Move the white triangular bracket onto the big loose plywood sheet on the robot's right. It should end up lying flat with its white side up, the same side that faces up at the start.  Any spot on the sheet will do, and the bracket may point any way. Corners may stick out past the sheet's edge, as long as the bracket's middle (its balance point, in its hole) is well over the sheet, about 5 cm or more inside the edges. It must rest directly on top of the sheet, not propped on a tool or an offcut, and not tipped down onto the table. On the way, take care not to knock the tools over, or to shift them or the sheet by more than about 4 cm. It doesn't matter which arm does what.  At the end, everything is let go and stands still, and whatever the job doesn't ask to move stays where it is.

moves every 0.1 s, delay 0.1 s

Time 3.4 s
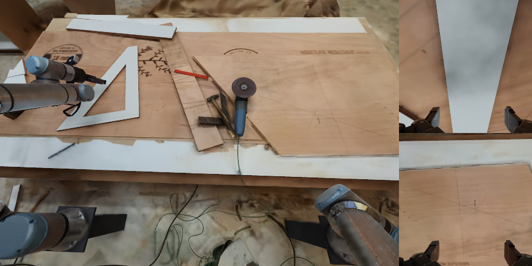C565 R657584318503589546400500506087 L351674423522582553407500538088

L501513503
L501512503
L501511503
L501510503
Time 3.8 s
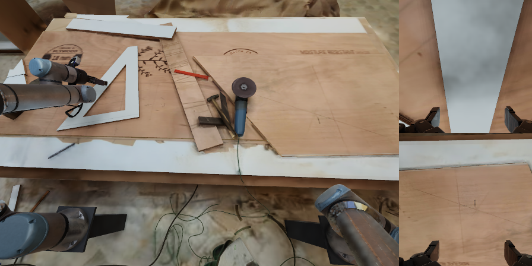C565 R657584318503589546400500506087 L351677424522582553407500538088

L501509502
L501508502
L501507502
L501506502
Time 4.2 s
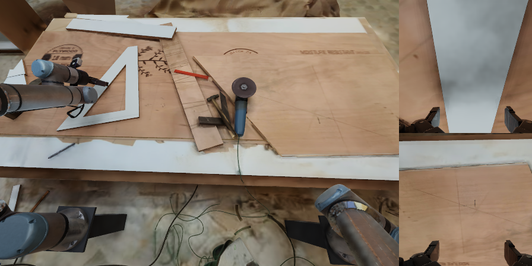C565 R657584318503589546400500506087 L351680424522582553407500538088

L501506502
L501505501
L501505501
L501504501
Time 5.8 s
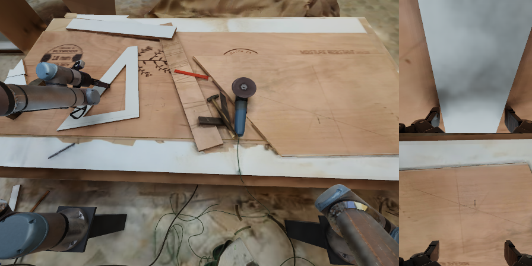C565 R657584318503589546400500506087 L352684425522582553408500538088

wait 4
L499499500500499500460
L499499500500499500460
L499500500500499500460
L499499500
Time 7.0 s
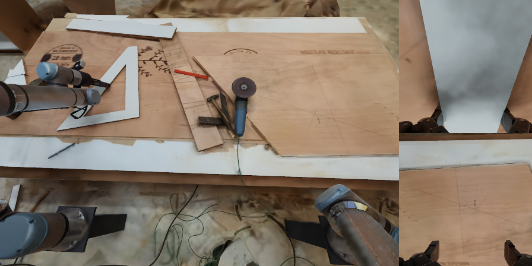C565 R657584318503589546400500506087 L352684426522582553407500537078

L500500499
L500500499
L499500499
L499500500
L499500500
L500500500
L500500500
L500496500
L500493500
L500487500
L500481500
L500475501
L500472501
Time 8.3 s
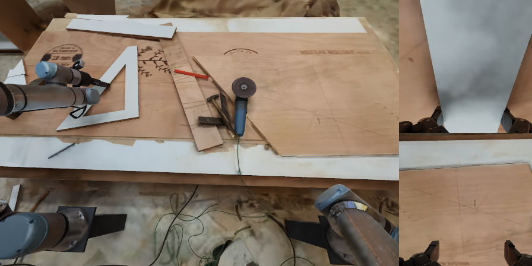C565 R657584318503589546400500506087 L352682425522582552407501537078

L500471501
L500473502
L500475502
L500479502
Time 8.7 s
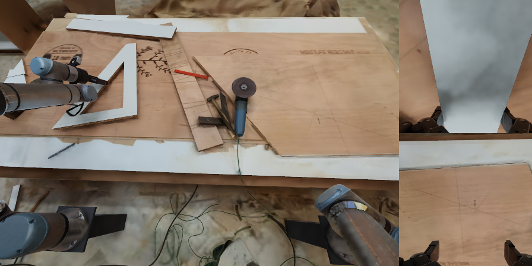C565 R657584318503589546400500506087 L352677425522582552407501537078

L500483502
L500486502
L500489502
L500491502
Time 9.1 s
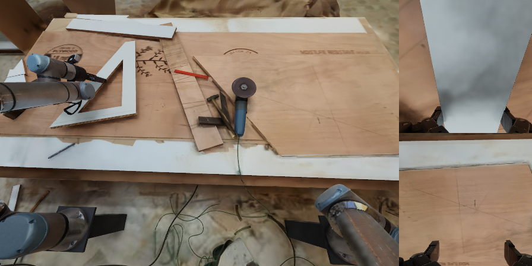C565 R657584318503589546400500506087 L352674425522582552407501537078

L500492502
L500494502
L500495502
L500496502
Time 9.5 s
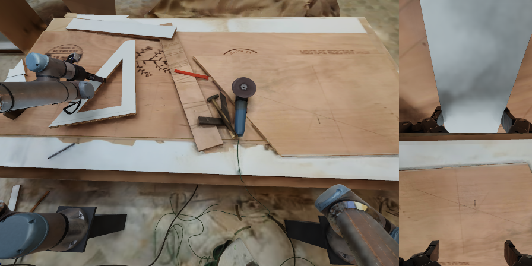C565 R657584318503589546400500506087 L352673425522582552407501537078

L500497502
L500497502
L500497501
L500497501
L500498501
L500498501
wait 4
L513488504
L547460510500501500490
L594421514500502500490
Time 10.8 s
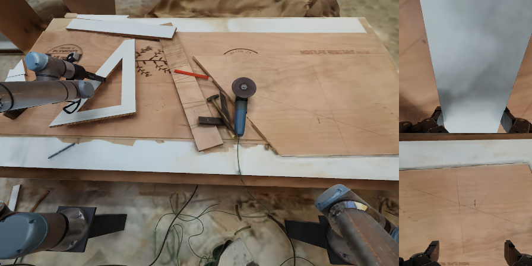C565 R657584318503589546400500506087 L352671426522582553407500538078

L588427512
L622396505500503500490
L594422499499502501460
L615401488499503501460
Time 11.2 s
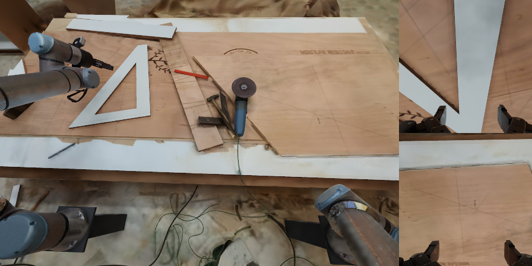C565 R657584318503589546400500506087 L378649429523582553408500539068

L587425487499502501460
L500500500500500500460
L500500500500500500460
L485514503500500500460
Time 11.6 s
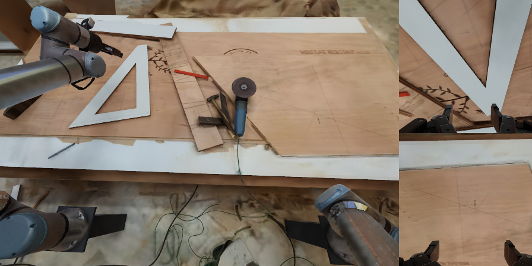C565 R657584318503589546400500506087 L393635428523582553409500541053

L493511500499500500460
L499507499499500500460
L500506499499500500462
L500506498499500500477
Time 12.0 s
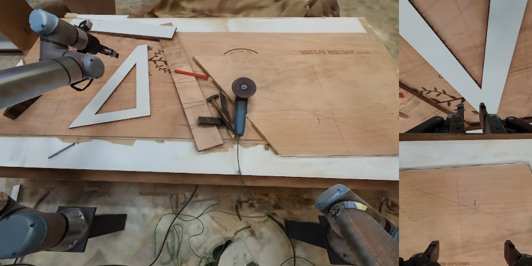C565 R657584318503589546400500506087 L390637429523581553409500540013

L500506498499500500488
L500506498499500500492
L500506498
L500506499
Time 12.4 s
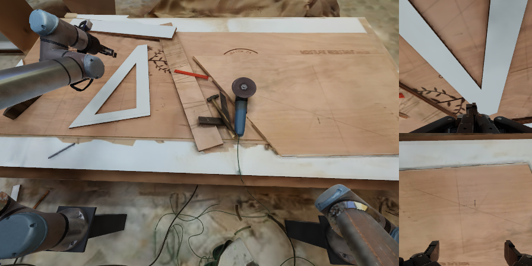C565 R657584318503589546400500506087 L390637429523581553409500540001

L500505499
L500505499
L500504499
L500503500
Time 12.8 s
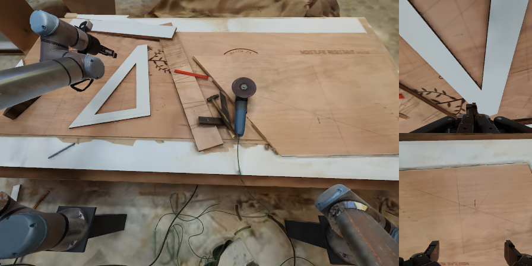C565 R657584318503589546400500506087 L390637429523582553409500540001

L500503500
L500503500
L500502500499500500540
L500502500499500500540
L500502500499500500540
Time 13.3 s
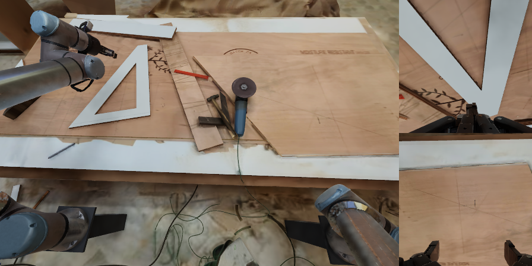C565 R657584318503589546400500506087 L390638429523582553409500540001

L500502500500500500540
L500502500500500500540
L500502500500500500540
L500501500500500500540
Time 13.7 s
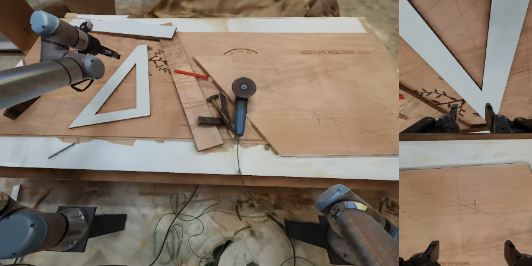C565 R657584318503589546400500506087 L390638429523582553409500540040

L500502500500500500540
L500502500500500500540
L500502500500500500527
L500502500500500500513
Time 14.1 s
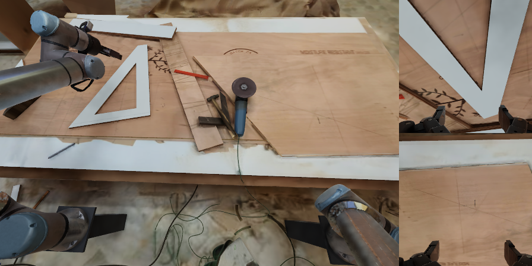C565 R657584318503589546400500506087 L390638429524582553409500540078

L499501500500500500508
L499501500
hold
hold
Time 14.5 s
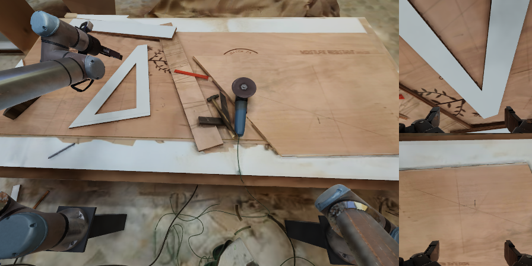C565 R657584318503589546400500506087 L390638429524582553409500540088

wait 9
L486523502
L454571503499499501500
L421616499
L428606498
L429602493500498500500
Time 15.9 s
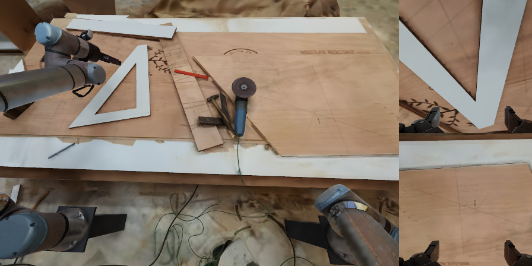C565 R657584318503589546400500506087 L378656429523582552408500540088

L451569492
L469543494
L482524496
L491511498
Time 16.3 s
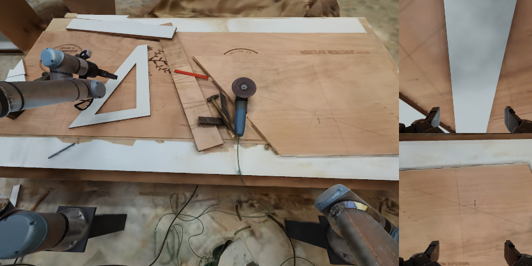C565 R657584318503589546400500506087 L367672428522582553408500539088

L496505499
L498502500
hold
hold
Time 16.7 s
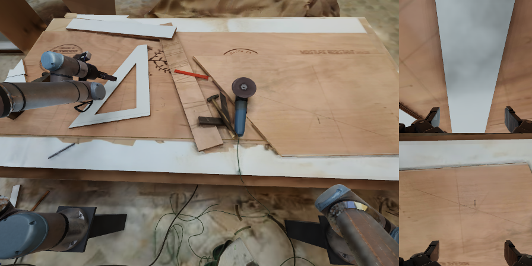C565 R657584318503589546400500506087 L366673427522582553408500538088

hold
L501504501
L501508502
L501511502
L502513503
L502513503
L502512503
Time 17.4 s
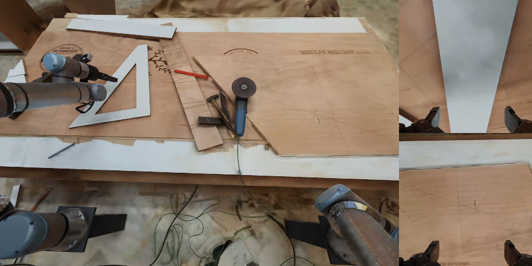C565 R657584318503589546400500506087 L366676428522582553408500538088

L502511503
L502510503
L502509503
L502508502
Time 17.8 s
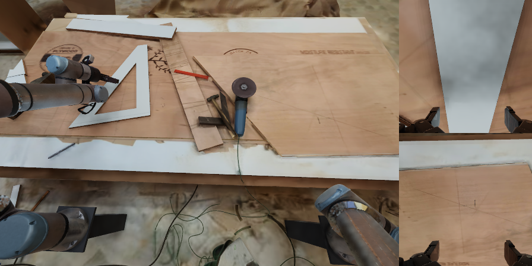C565 R657584318503589546400500506087 L367678428522582553408500538088

L502507502
L501506502
L501505502
L501505502
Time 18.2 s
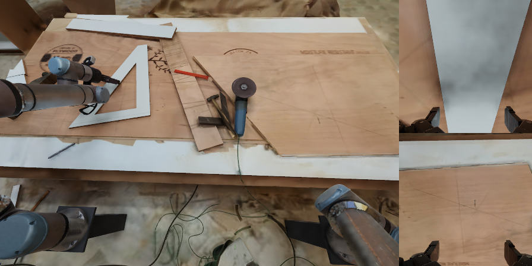C565 R657584318503589546400500506087 L367680428522582553408500539088

L501504502
L501504502
L501504502
L501503502
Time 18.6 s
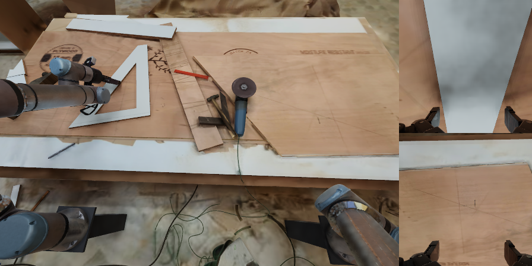C565 R657584318503589546400500506087 L367682429522582553408500539088

L501503501
L501503501
L501503501
L501504501
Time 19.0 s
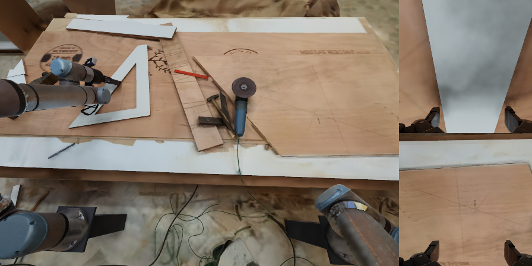C565 R657584318503589546400500506087 L367682429522582553408500539088

L501504502
L501504502
L501503502
L501501501
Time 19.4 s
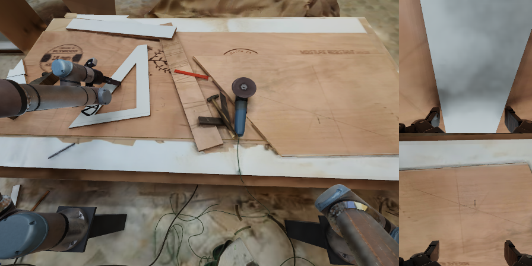C565 R657584318503589546400500506087 L367684429522582553408500539088

L501501501
hold
hold
L500499501500500500460
L500499501500500500460
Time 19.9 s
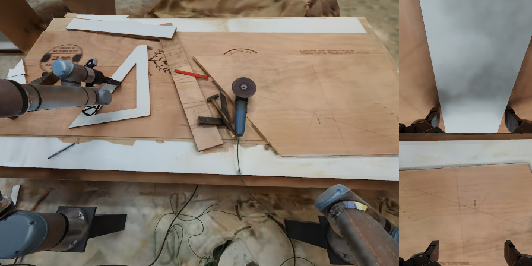C565 R657584318503589546400500506087 L367684429522582553408500539088

L500499501500500500460
hold
L500500500500500500460
L500500500500500500460
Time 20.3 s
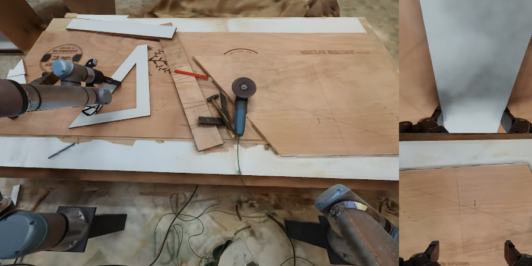C565 R657584318503589546400500506087 L367684429522582553408500539078

L500500500500500500460
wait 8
L500496500
L500493500
L500487500
L500481500
L500475501
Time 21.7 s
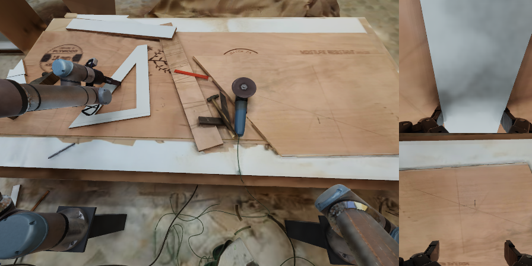C565 R657584318503589546400500506087 L367684429522582552408501539078

L500471502
L500470502
L500472502
L500475502
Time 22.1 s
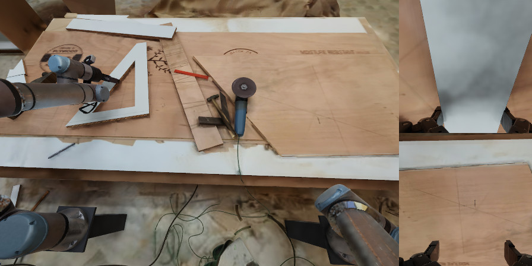C565 R657584318503589546400500506087 L367679429522583552408501539078

L500479501
L500482501
L500485501
L500488502
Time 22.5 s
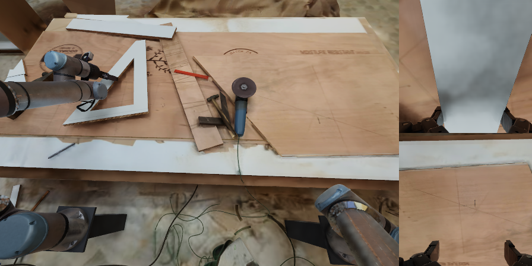C565 R657584318503589546400500506087 L367674429522583552408501539078

L500490502
L500492502
L500493502
L500494501
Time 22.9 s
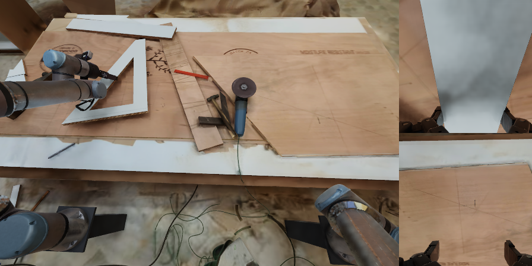C565 R657584318503589546400500506087 L367673429522582552408501539078

L500494501
L500496501
L500497501
hold
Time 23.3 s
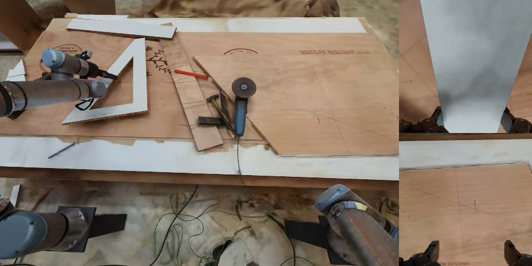C565 R657584318503589546400500506087 L367672429522582552408500539078

hold
L513488502
L546460505500501500490
L591421505
L585426504
L616396495500502501490
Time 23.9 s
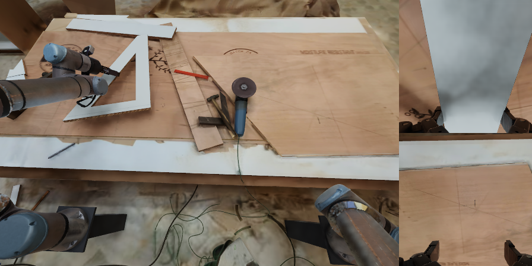C565 R657584318503589546400500506087 L376664430523582552408501539078

L589419493
L608398480500503500490
L582421482
L589411473
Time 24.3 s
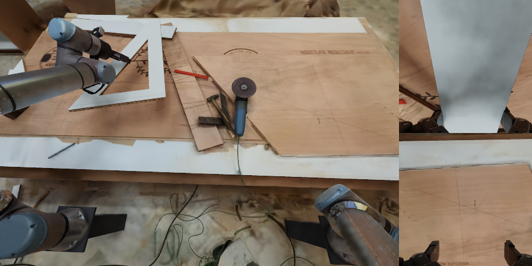C565 R657584318503589546400500506087 L404639429523582552409500541078

L576421472
L557441478
L537460484
L520478491
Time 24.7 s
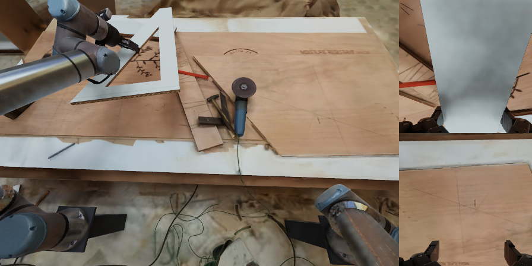C565 R657584318503589546400500506087 L419624424524582551409501542078

L510489495
L504495498
L502497499
hold
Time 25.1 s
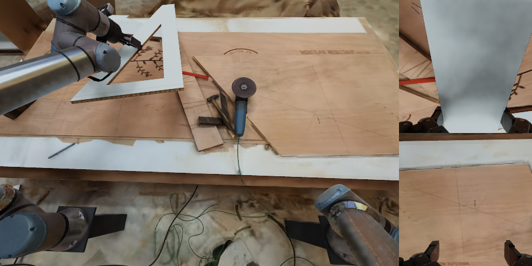C565 R657584318503589546400500506087 L423620422524582551409501542078

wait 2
L506499502
L521499504
L544500508
L573502511499500501490
L604505511498500501490
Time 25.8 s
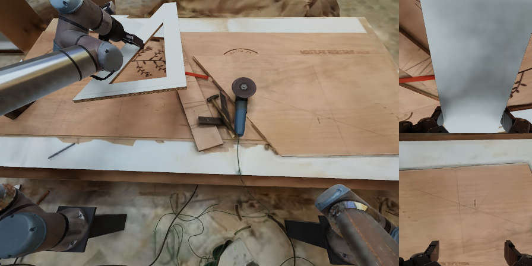C565 R657584318503589546400500506087 L429619423524582552409500542078

L634506507497500501490
L611506504
L630508496
L648510485498500501490
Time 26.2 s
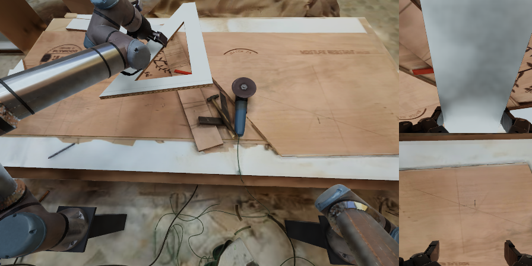C565 R657584318503589546400500506087 L454619425524583550409501542078

L621509485
L643512471
L606510475
L628513461
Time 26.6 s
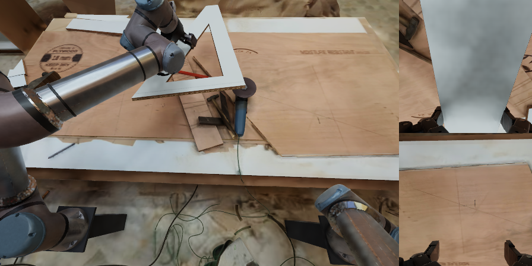C565 R657584318503589546400500506087 L485621422523584549409501542078

L598511467
L621515451
L593513459
L614517441
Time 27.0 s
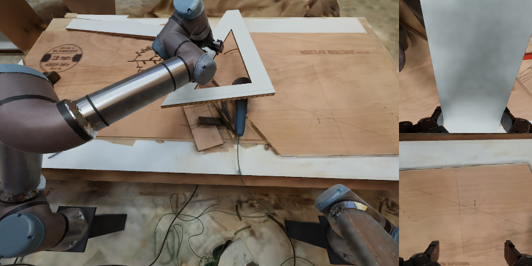C565 R657584318503589546400500506087 L513623414523584549409501542078

L587514452
L605517434501500501490
L615520418
L593517431
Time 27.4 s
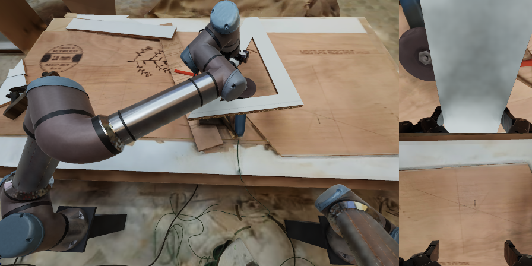C565 R657584318503589546400500506087 L537626401523584549409501542078

L598519419502500500490
L591520415
L586520413503500499490
L575519418
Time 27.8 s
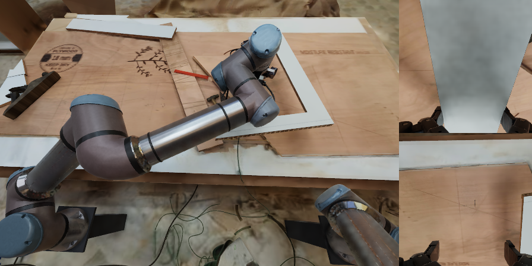C565 R657584318503589546400500506087 L561630383523583550409500542078

L556515435
L536511457
L521508474
L511506487
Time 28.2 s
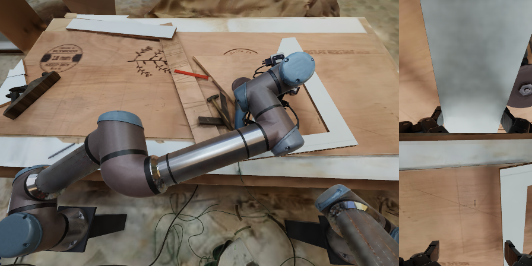C565 R657584318503589546400500506087 L576633366524582551409500542078

L505504494
L502504498
L501503499
L500503500
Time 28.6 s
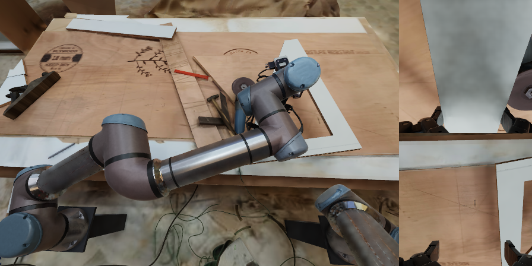C565 R657584318503589546400500506087 L578634364524582552409500542078

L500503500
L500503500
L500503500
L500503501
L500502501
L500502501
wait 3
L514538490
L536607468
L535605468
L538627459
